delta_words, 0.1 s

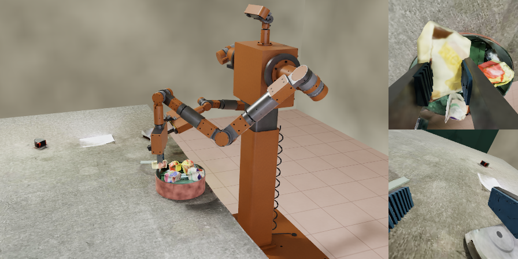R -183 774 2128, -88 33 -33, -43 -27 86, 88. L -144 759 1662, 2 100 0, 9 -1 100, 24. Camera 888, 0 34 94, 100 0 0

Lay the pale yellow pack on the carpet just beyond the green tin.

R right 0 tipaway 0 L left 37 down 17 near 98 ccw 5 close 24
